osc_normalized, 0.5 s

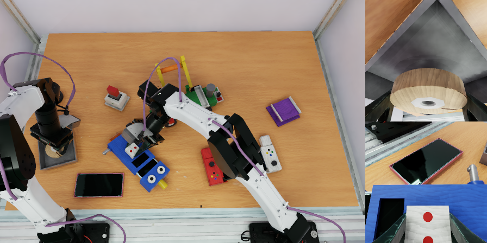R 250 146 66, -60 63 -50, 70 71 6, 36. L 269 406 41, -34 19 -92, -48 -88 0, 63. Camera 0 -3 863, 40 -1 -92, -1 -100 1

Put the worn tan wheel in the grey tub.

[0.000, 0.000, 0.000, 0.000, 0.000, 0.000, 0.56, -0.003, -0.002, -0.001, -0.007, 0.003, 0.000, -0.68]
